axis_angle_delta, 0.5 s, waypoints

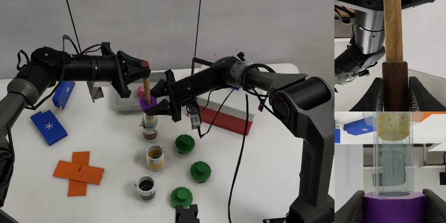R 345 23 188, -1 89 -45, -100 -1 1, 46. L 342 35 332, 26 -88 -39, 96 28 1, 20. Camera -211 34 919, 58 -6 -81, -10 -99 0

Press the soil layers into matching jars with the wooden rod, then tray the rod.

right position: -13.6 2.0 0.6; rotation: 0.06 -0.08 1.00 10.7; gripper: 0.0
left position: -13.5 1.8 -0.4; rotation: 0.04 0.10 -0.99 6.4; gripper: 0.0
